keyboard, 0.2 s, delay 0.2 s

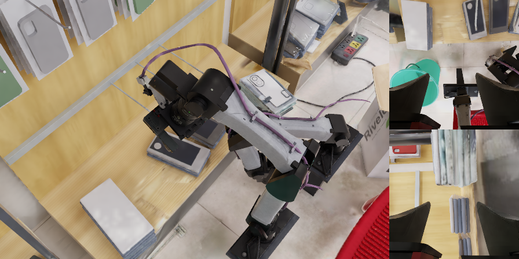R 262 1230 811, 14 4 99, -3 100 -4, 87. L -39 836 519, -35 89 30, 67 1 74, 87. Camera 1274, 0 84 54, 100 0 0

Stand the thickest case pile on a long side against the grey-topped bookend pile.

R> d11 f4 w10 e3
